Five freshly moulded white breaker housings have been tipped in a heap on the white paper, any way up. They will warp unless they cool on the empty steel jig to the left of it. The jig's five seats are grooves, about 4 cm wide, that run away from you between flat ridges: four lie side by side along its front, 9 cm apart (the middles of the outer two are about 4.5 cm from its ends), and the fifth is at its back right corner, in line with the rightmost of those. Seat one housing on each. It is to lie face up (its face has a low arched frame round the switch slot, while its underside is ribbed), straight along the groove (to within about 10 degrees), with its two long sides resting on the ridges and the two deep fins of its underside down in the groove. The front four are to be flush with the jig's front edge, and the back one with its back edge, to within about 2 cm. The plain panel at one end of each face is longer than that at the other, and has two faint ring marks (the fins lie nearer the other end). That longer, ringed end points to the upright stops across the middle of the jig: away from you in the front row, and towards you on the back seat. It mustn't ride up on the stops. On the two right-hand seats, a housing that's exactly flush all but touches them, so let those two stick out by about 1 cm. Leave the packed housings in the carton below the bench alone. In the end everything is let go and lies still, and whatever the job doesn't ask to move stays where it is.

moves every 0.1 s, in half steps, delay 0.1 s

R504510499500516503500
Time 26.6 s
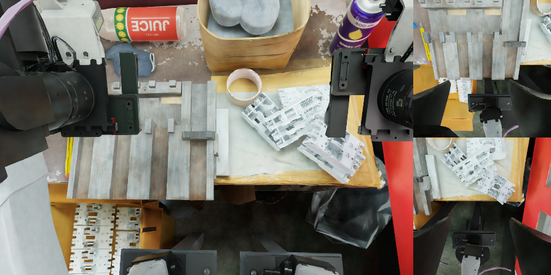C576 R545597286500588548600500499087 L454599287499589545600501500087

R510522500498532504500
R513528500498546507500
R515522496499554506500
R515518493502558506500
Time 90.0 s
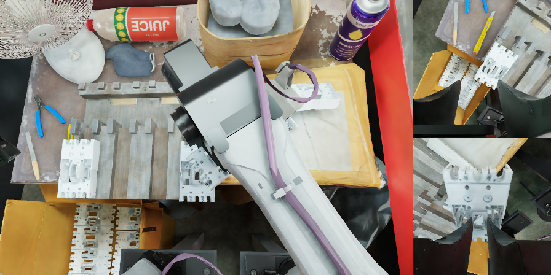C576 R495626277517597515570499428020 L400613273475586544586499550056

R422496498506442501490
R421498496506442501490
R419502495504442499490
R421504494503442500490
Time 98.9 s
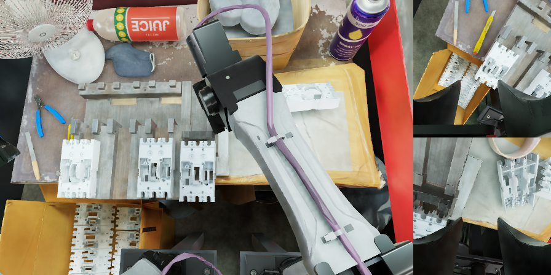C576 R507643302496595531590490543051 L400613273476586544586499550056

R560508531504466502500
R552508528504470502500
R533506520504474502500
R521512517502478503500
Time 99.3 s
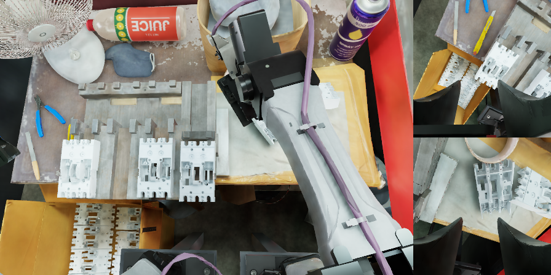C576 R516644306494594532585488551051 L400613273476586544586499550056

R514516514501482504500
R511520511499486506500
R509522508498490504500
R507524505497492505500
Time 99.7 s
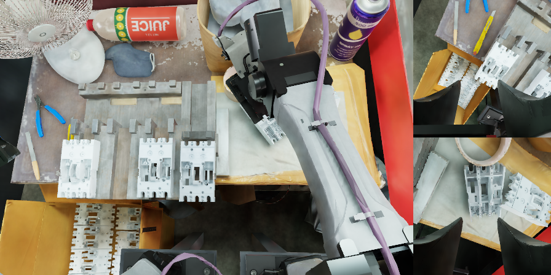C576 R519646308492594534581487557051 L400613273476586544586499550056

R505524506497492505500
R505524506495494504500
R505526506495494504500
R504524505495494504500
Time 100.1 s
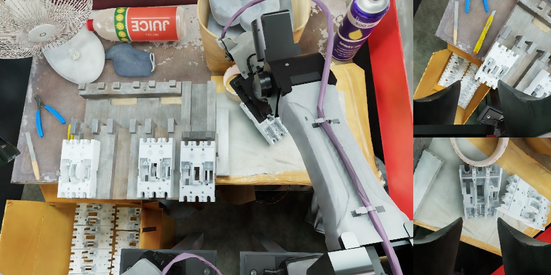C576 R521648309491594534580486559051 L400613273476586544586499550056

R501520502497496505500
R497516502497498505500
R496512501497498505500
R496510501497498505500
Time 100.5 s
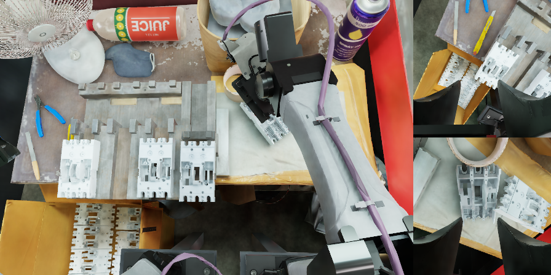C576 R522649309491594534579486560051 L400613273476586544586499550056

R494510502497498505500
R493510501497500505500
R496510501
R496504501
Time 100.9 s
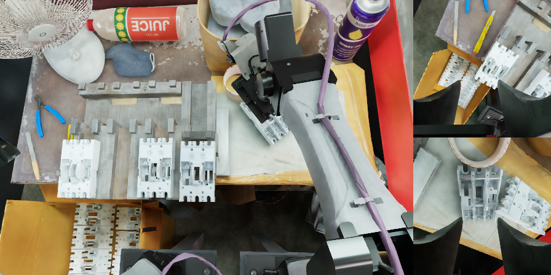C576 R521650310489594533579488560051 L400613273476586544586499550056

hold
hold
hold
hold
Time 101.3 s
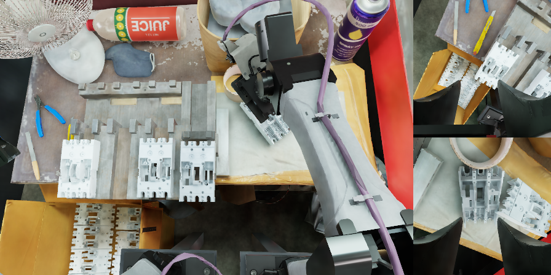C576 R521651310489594532579489560051 L400613273476586544586499550056

R501506492502502496500
R500512484505504493500
R503528485504504492500
R505528493505504493500
R503512500506502495500
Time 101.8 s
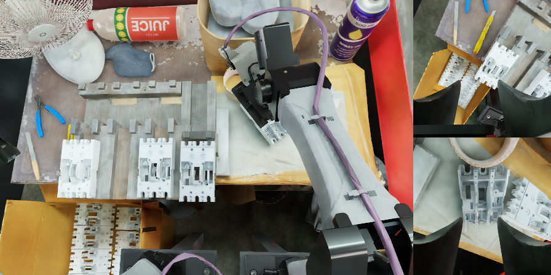C576 R522657309490594533579488560051 L400613273476586544586499550056

R502512499
R503516500
R503518500
R503520498
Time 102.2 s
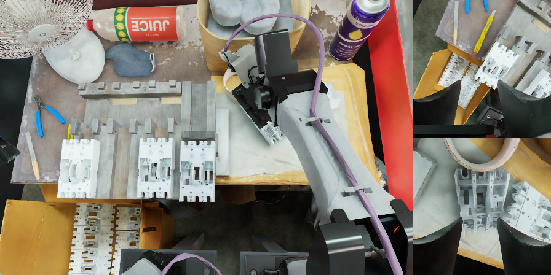C576 R521659309490593535579487559051 L400613273476586544586499550056

R503520498
R503518500
R504516505
R503514508
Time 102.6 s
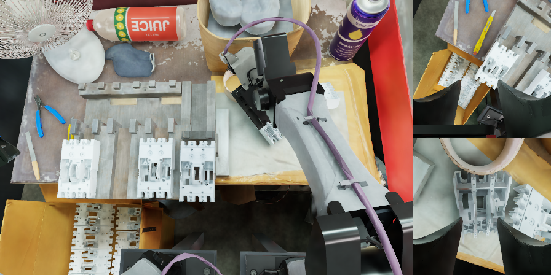C576 R521662310490593534579487559051 L400613273476586544586499550056

R503510508
R504504505
R502500503
R501498504
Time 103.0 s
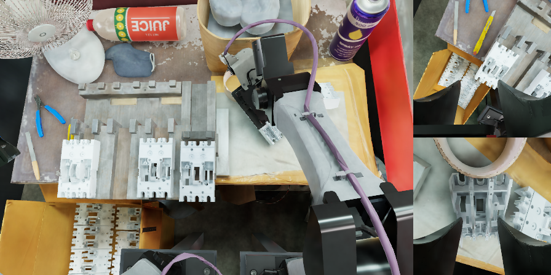C576 R522664310491594534579487559051 L400613273476586544586499550056

R501498504
R502498503
R502498503
hold
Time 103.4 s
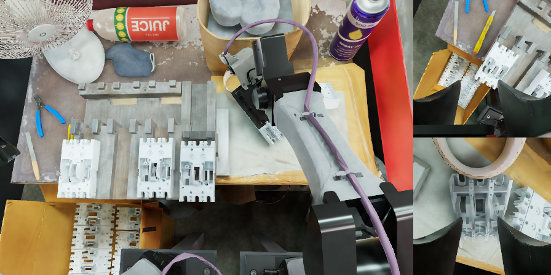C576 R522664310491594534579486559051 L400613273476586544586499550056

hold
hold
hold
hold
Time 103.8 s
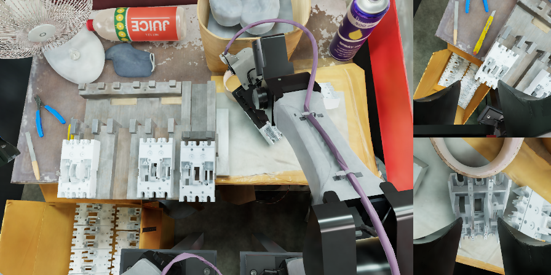C576 R522664310492594534580485559051 L400613273476586544586499550056

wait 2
R498498501500500500460
R498498501500500500460
R498498501500500500468
R498498501501500502474
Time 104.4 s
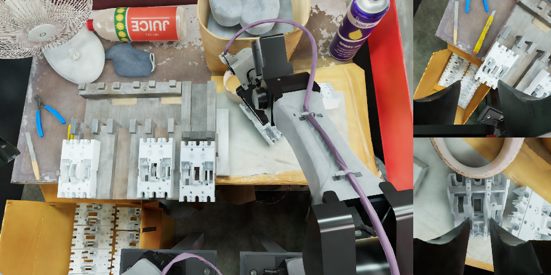C576 R522664311492594534579485559028 L400613273476586544586499550056

R498498501501500502473
R498498501500500500473
R503482498 L519504511500500490500
R505466493 L536508523498500478500
R508444491 L548510531496500470500
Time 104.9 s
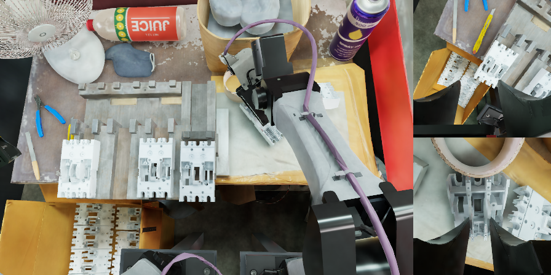C576 R522664309493595532579486559028 L402613273479588543586496551056

R510422497507500502490 L552510543498500466500
R514396502512500503490 L551508542501498469500
R517378502518500504490 L545506538500498472500
R517380502518500504490 L542502533500498474500
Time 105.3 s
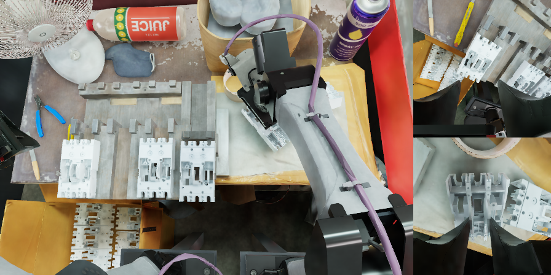C576 R523653305493595529580488559028 L410616278496592539584482550056

R514388499521496504490 L544504537500498472500
R509394495522490505490 L551506539499498470500
R496412495529482510490 L559508543498498466500
R484426500537474514490 L560508544499498463500
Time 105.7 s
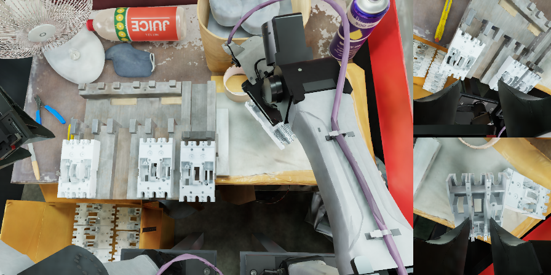C576 R524641304491593535578485561028 L416617282509592537581472551056

R475446497541470516490 L560508544499498463500
R471470482535466516490 L560508544499498463500
R468482479531464514490 L562506543499498463500
R464482480531462514490 L562506543497498461500
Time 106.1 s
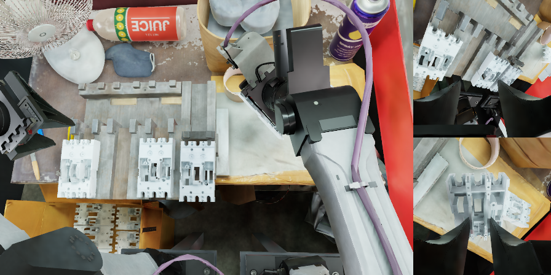C576 R519635306476581554570475567028 L426619289527590535574457552056

R462478481534462514490 L563506542497496461500
R461476480535462516490 L563506544497498461500
R461476480535462516490 L565504540496498460500
R460478478534460514490 L565504540496498460500
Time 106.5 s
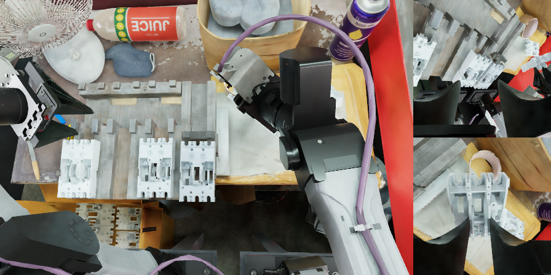C576 R514632305461567564561467572028 L434621294544584533564446554056

R460480478536460513490 L565504543496498460500
R460480478536460513490 L566502542496498460500
R461480477537462514490 L566504542495498458500
R463480479535462516490 L567504539495498458500
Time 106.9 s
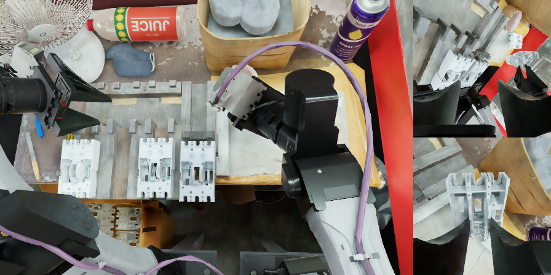C576 R508629305445550567551456574028 L443623300558575531554436555056

R463482476534462514490 L565504538494498457500
R460482475534462514490 L567506536492498455500
R462480474536462513490 L568508535491498453500
R463480473536462513490 L570510534490498455500
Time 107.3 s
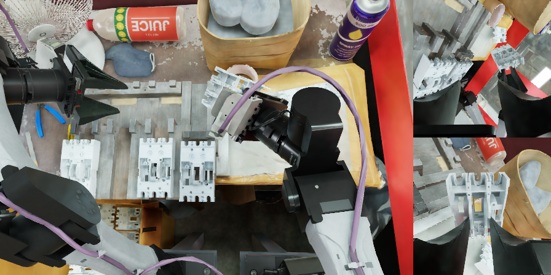C576 R502626304431532565543445572028 L451623306571564530541428556056

R463482473536462513490 L570512534488498453500
R462484471536462513490 L568512535488498453500
R464490470533462512490 L567512534490498455500
R466500470526464510490 L565510530491498459500
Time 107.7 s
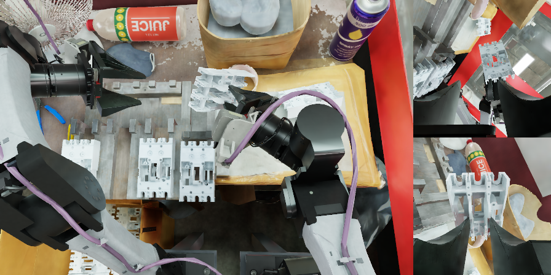C576 R496621304420513559536432564028 L459625310581552527528424559056

R477510475514472504490 L549506520492498468500
R483510475509478505490 L545502508493496475500
R487506480512482506490 L541502501492496481500
R491508482509484505490 L543498494492498483500
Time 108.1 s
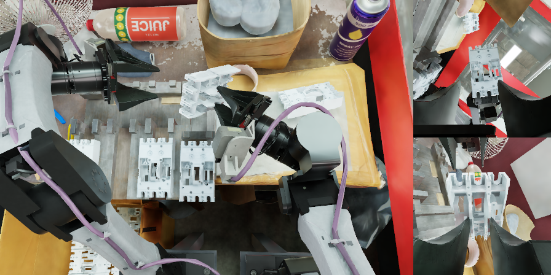C576 R492619302413502548531425559028 L466628313586542527519423561056

R494512482504486505490 L542486492494500487500
R495510484502488503490 L537478491499500488500
R499510486500492503490 L529476492501498492500
R497510487502490503490 L524478491502498493500
